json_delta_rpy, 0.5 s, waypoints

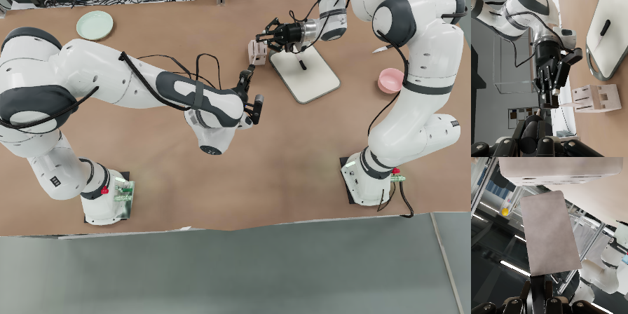R 521 -134 214, -17 98 5, -84 -12 -53, 17. L 313 -73 277, 89 -42 -16, -15 6 -99, 16. Camera -286 18 1078, 33 -2 -94, -7 -100 0

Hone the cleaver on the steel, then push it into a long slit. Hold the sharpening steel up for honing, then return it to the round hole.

{"right": {"position": {"x": 3.1, "y": 3.5, "z": -4.0}, "rotation": {"roll": 0.1, "pitch": 0.2, "yaw": 0.1}, "grip": 0.00}, "left": {"position": {"x": 0.2, "y": 0.3, "z": 0.2}, "grip": 0.00}}
